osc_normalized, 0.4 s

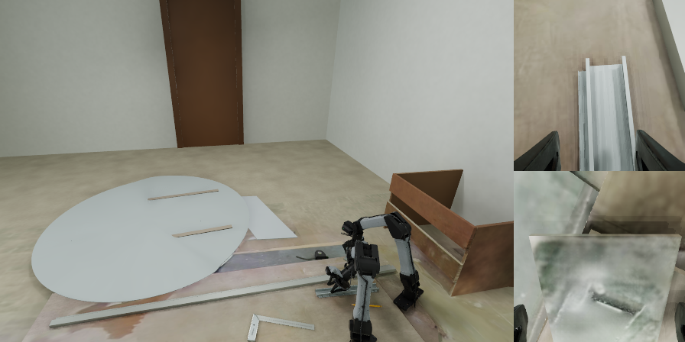R 359 -253 68, 2 0 -100, -100 1 -2, 94. L 264 84 101, 33 57 -75, 85 -53 -3, 49. Camera -350 1040 1242, 73 -55 -40, -60 -80 0

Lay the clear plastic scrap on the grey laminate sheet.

[0.000, 0.000, 0.004, 0.000, 0.000, 0.000, -0.92, -0.535, -0.319, -0.005, -0.528, 0.337, -0.106, -0.02]
